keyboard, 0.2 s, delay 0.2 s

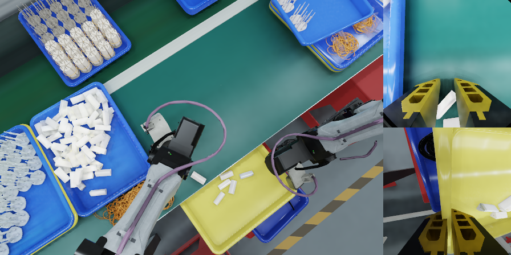R 269 825 74, -17 98 -11, -80 -20 -57, 4. L -73 731 125, -26 88 40, 83 0 56, 25. Camera 744, 1 97 23, 100 -1 0

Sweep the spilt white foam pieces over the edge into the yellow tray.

R> x4 L> d19 s22 x1
